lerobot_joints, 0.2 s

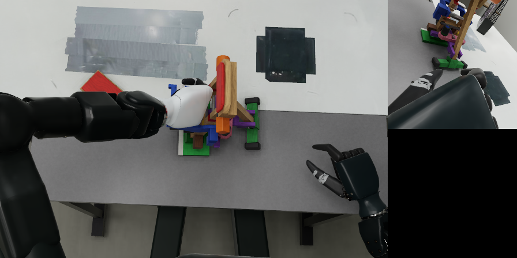R joints -52 -70 109 -29 13 12 -72, 358 -219 124, 48 80 -35, 83 -29 48, 27, tips -11 71 197, -5 116 195, -15 81 136, -37 91 130, -58 103 126. L joints -105 39 -117 -11 40 -4 -7, 454 63 143, 27 18 -95, 3 -98 -18, 39, tips 17 52 190, 26 143 188, 33 95 136, 54 101 128, 77 112 122. Camera 129 26 1140, 26 1 -96, 3 -100 0
{"right_j1.pos": -51.6, "right_j2.pos": -70.3, "right_j3.pos": 109.1, "right_j4.pos": -29.0, "right_j5.pos": 12.8, "right_j6.pos": 12.4, "right_j7.pos": -71.9, "right_grip.pos": 29, "right_thumb_x.pos": -11.3, "right_thumb_y.pos": 70.9, "right_thumb_z.pos": 196.5, "right_index_x.pos": -4.9, "right_index_y.pos": 115.7, "right_index_z.pos": 194.9, "right_middle_x.pos": -15.0, "right_middle_y.pos": 80.9, "right_middle_z.pos": 136.0, "right_ring_x.pos": -36.7, "right_ring_y.pos": 90.7, "right_ring_z.pos": 129.6, "right_little_x.pos": -57.8, "right_little_y.pos": 103.0, "right_little_z.pos": 125.8, "left_j1.pos": -105.0, "left_j2.pos": 38.6, "left_j3.pos": -117.1, "left_j4.pos": -11.0, "left_j5.pos": 40.4, "left_j6.pos": -3.5, "left_j7.pos": -7.3, "left_grip.pos": 40, "left_thumb_x.pos": 16.5, "left_thumb_y.pos": 51.8, "left_thumb_z.pos": 189.9, "left_index_x.pos": 26.1, "left_index_y.pos": 143.2, "left_index_z.pos": 187.9, "left_middle_x.pos": 32.6, "left_middle_y.pos": 94.6, "left_middle_z.pos": 135.6, "left_ring_x.pos": 54.4, "left_ring_y.pos": 101.1, "left_ring_z.pos": 127.6, "left_little_x.pos": 76.6, "left_little_y.pos": 111.8, "left_little_z.pos": 121.9}

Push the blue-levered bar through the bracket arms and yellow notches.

{"right_j1.pos": -51.5, "right_j2.pos": -70.3, "right_j3.pos": 109.1, "right_j4.pos": -29.0, "right_j5.pos": 12.8, "right_j6.pos": 12.4, "right_j7.pos": -71.9, "right_grip.pos": 36, "right_thumb_x.pos": -11.4, "right_thumb_y.pos": 71.7, "right_thumb_z.pos": 196.4, "right_index_x.pos": -5.1, "right_index_y.pos": 115.0, "right_index_z.pos": 194.7, "right_middle_x.pos": -15.0, "right_middle_y.pos": 80.9, "right_middle_z.pos": 136.0, "right_ring_x.pos": -36.7, "right_ring_y.pos": 90.7, "right_ring_z.pos": 129.6, "right_little_x.pos": -57.8, "right_little_y.pos": 103.0, "right_little_z.pos": 125.7, "left_j1.pos": -101.3, "left_j2.pos": 41.5, "left_j3.pos": -116.7, "left_j4.pos": -11.9, "left_j5.pos": 43.3, "left_j6.pos": 0.2, "left_j7.pos": -3.2, "left_grip.pos": 0, "left_thumb_x.pos": 16.5, "left_thumb_y.pos": 51.7, "left_thumb_z.pos": 189.8, "left_index_x.pos": 26.2, "left_index_y.pos": 143.0, "left_index_z.pos": 187.9, "left_middle_x.pos": 32.6, "left_middle_y.pos": 94.6, "left_middle_z.pos": 135.6, "left_ring_x.pos": 54.4, "left_ring_y.pos": 101.1, "left_ring_z.pos": 127.6, "left_little_x.pos": 76.6, "left_little_y.pos": 111.8, "left_little_z.pos": 121.9}
